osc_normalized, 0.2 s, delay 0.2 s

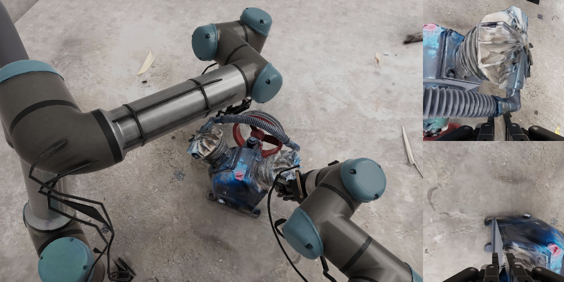R 433 -95 232, 14 37 -92, -20 92 34, 13. L 554 174 240, -27 11 -96, -21 96 17, 13. Camera 37 -134 1011, 46 31 -83, 55 -83 0

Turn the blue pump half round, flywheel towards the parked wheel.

[0.011, -0.005, 0.002, 0.001, 0.007, 0.020, 0.69, -0.011, 0.002, 0.000, 0.002, 0.001, 0.027, 0.71]
